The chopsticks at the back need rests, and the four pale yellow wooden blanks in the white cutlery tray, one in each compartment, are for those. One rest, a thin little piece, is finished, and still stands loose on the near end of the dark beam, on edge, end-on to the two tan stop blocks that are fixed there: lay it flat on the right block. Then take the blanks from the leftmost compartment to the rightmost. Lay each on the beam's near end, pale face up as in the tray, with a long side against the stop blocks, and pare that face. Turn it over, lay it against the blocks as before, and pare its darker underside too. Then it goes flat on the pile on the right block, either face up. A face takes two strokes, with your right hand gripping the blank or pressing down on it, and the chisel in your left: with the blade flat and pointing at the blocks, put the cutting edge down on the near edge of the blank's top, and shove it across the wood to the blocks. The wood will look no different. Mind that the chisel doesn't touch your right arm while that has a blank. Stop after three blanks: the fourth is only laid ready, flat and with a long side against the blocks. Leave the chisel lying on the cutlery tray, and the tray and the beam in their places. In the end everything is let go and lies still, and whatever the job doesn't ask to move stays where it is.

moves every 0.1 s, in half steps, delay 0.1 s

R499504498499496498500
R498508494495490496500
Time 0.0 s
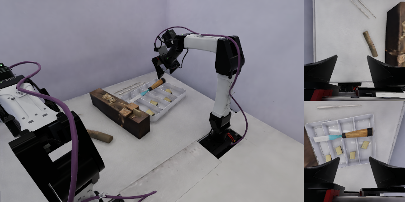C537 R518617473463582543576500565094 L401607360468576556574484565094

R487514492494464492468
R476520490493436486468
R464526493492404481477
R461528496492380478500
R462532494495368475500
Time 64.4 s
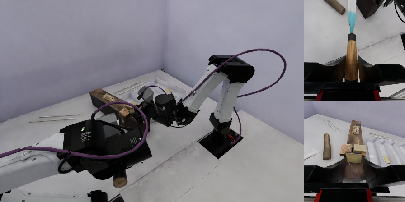C537 R479625404422512562560487579048 L474618330494570571596485522033

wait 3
R500498500498502504490
R498500501
R498502501
R499506503
R499506503499502503539
R499508503499502503539
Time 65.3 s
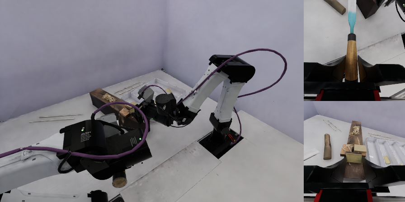C537 R479624403422511561560488579050 L473618330494570571596486522033

R504504502501502497533
R508502502501502494500
R514506500499504484500
R522506500494504477500
R528506498483508465500
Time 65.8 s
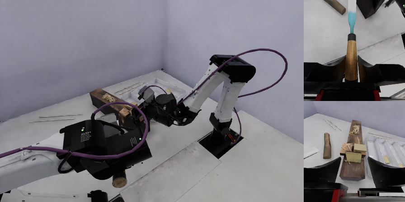C537 R480625403422513561560485579086 L473618330494570571596486522033

R528508498472510459500
R528512495459514451500
R534526496449514440500
R538536498443514432500
R543538502437516427500
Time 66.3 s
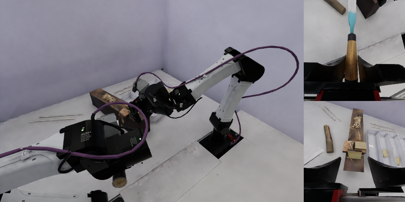C537 R481620400429538559559489580086 L473618330494570571596486522033

R548546496430516417500
R554552487424514407500
R555548481416514403500
R556542479410512402500
R538542491420512416500
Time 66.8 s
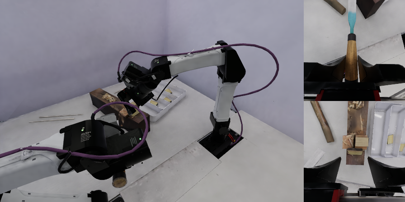C537 R480621401452577542562495579086 L473618330494570571596486522033

R521540502432512433500
R510542510456510457500
R497536517476508475500
R505526511488506486500
R506512508494504492500
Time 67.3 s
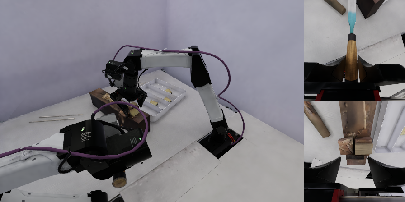C537 R478628402484598513566501575086 L473618330494570571596486522033

R508506509495504493500
R510506510497504492500
R510506510497504492500
R508506512498504494500
R508506512498504494500
R508506512498504494500
R507504510498504494500
R506504505498504494500
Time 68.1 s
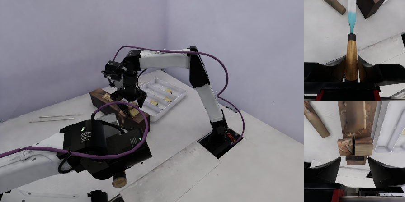C537 R478629403485598512567501574086 L473618330494570571596486522033

R504504502
hold
hold
hold
hold
R500498500498500501460
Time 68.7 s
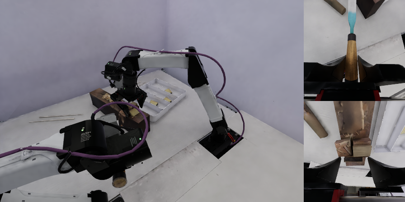C537 R479629404487599512568500574086 L473618330494570571596486522033

R500498500499500503460
R497498499499500503460
R494498499499500503483
R494498499499500503484
R496498498499500503484
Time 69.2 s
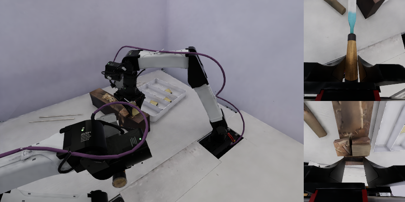C537 R480629404488599511568500574053 L473618330494570571596486522033

R496500501
R497500499
R499498498
R501496497
R510488490
R520480484499502498490
R510468486512504514490
R500456490523506530490
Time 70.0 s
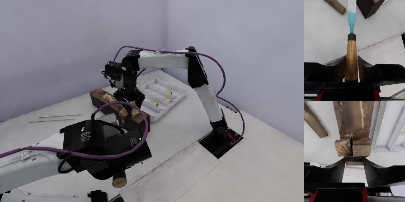C537 R479630403488599511568501573053 L473618330494570571596486522033

R484440501549508561490
R460422513573510588490
R461422514583508599490
R464422515584510600490
R469432514578510592490
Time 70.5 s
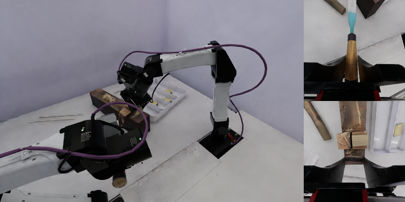C537 R482626401464587533568501573053 L473618330494570571596486522033

R477440513571510582490
R479438512566510578490
R484432511562510576490
R487428509557510575490
R490428507550508572490
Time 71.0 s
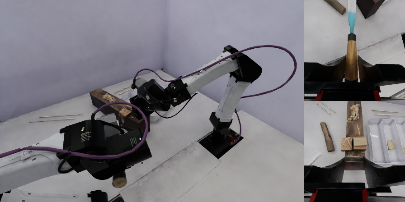C537 R481625401432543559566500575053 L473618330494570571596486522033

R496444505540506562490
R501460504534506549490
R504492502525504529490
R504516499517504510490
R506512498509502503490
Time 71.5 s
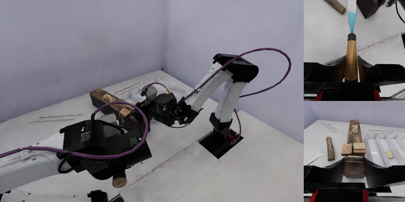C537 R481624402425512565566500575053 L473618330494570571596486522033

R506510498506502498490
R508508497506502498490
R508508497505502497490
R508508497505502497490
R508508497505502497490
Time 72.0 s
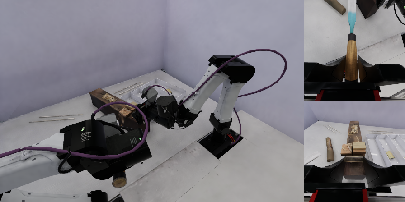C537 R480625402425510566566500575053 L473618330494570571596486522033

R508506497505502497490
R508506497505502497490
R508506497505500497490
R506504498
hold
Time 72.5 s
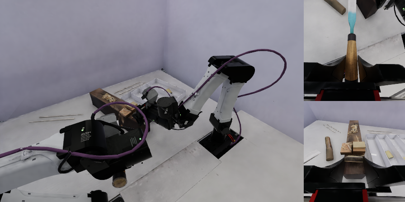C537 R481625402426510566566498575053 L473618330494570571596486522033

hold
hold
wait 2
R497502499
R497504499499500503490
R497508499
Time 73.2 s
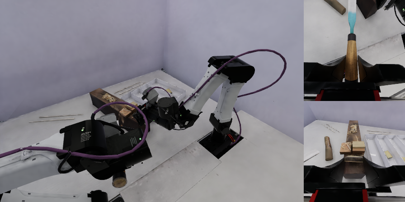C537 R482625402426510566566497575053 L473618330494570571596486522033

R499510498498500501490
R502508499499500498534
R502508499499500498534
R504504499501500494530
R509500499502500492500
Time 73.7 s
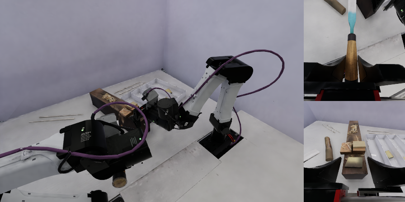C537 R481626402426509566567498575084 L473618330494570571596486522033

R514500500500500486500
R520500498495502479500
R528498498485504471500
R531500496475506464500
R532502493465510456500
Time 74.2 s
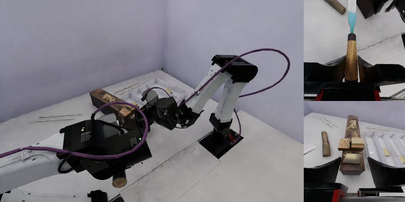C537 R484627401427517566566492574085 L473618330494570571596486522033

R536514492456510450500
R539522493449510443500
R544524494442512438500
R551524494434514429500
R559530486427514422500
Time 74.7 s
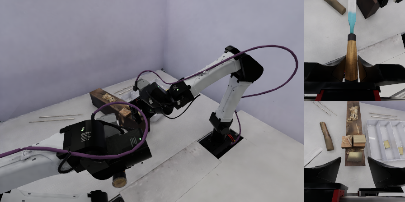C537 R484623398437548561568496574085 L473618330494570571596486522033

R563534478419512415500
R565528475414512411500
R538518488431512436484
R511512502449514458484
R507518507471512479488
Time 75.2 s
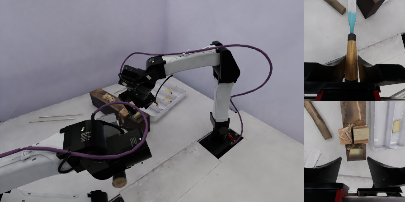C537 R484625398466587536571498570076 L473618330494570571596486522033

R498514511485510493500
R501514509492508498500
R504514509493508500500
R507518510493508497500
R514518510494508495500
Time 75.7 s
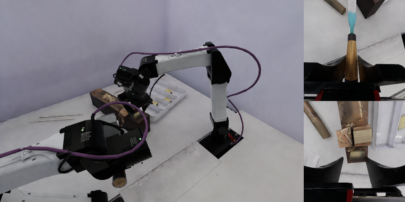C537 R483628398471591530572500569070 L473618330494570571596486522033

R511510509495508496500
R511508509495506496500
R510506508495506496500
R510506508495506496500
R511506509495508496500
R510504508496506498500
